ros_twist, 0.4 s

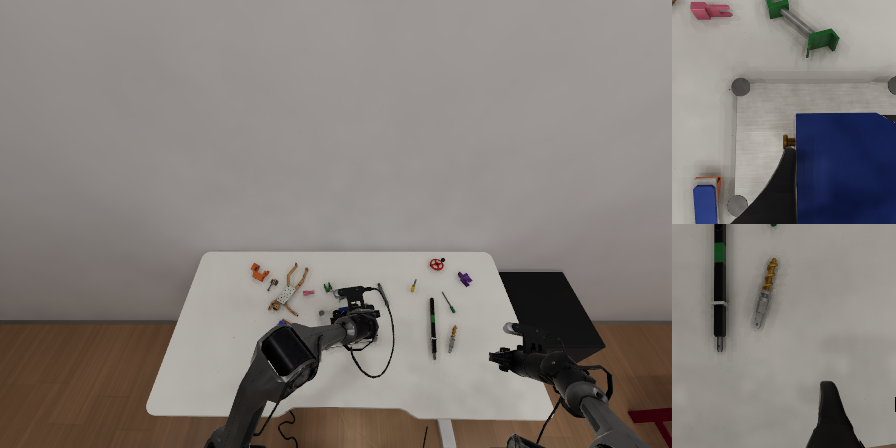R 219 -357 184, 41 0 -91, -17 -98 -8, 35. L 368 44 127, 50 10 -86, 17 -99 -2, 74. Camera -49 76 1019, 67 2 -75, 1 -100 -2

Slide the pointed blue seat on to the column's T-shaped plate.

right_twist: {linear: {x: 0.000, y: 0.000, z: 0.000}, angular: {x: 0.00, y: 0.00, z: 0.00}}
right_gripper: {position: 0.036}
left_twist: {linear: {x: 0.025, y: 0.004, z: 0.000}, angular: {x: 0.00, y: 0.00, z: 0.00}}
left_gripper: {position: 0.069}
